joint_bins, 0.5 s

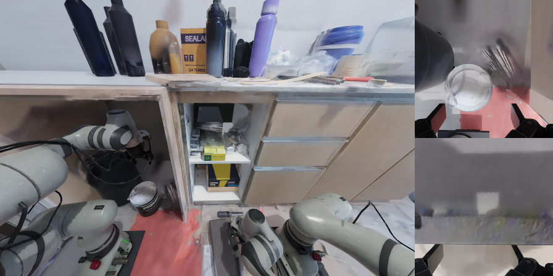R joints 16 -73 123 -167 122 114 -70, 13 -220 34, -1 7 -100, 99 10 -1, 88. L joints 8 -55 -24 -155 -18 109 -4, 305 369 429, 14 1 -99, 1 -100 -1, 88. Camera -223 -4 949, 84 -3 -54, -3 -100 2

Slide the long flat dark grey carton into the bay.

119 123 122 141 127 132 129 255 128 128 128 128 128 128 128 255
